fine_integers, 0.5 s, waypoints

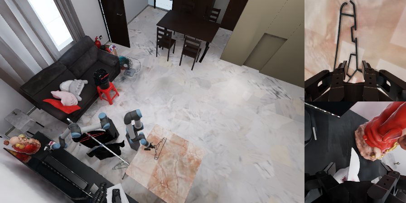R 763 -812 729, 33 -77 -54, -24 -62 75, 85. L 59 668 818, -17 46 -87, 22 -84 -49, 30. Camera 608 923 3115, -47 -23 -85, -44 90 0
76343,-81172,72940,21866,-840,5094,8495,5933,66805,81848,-26111,-3572,1467,3018

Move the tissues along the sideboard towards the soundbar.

78828,-86383,68946,21924,-717,5068,8494,5931,66809,81839,-26097,-3578,1446,3024
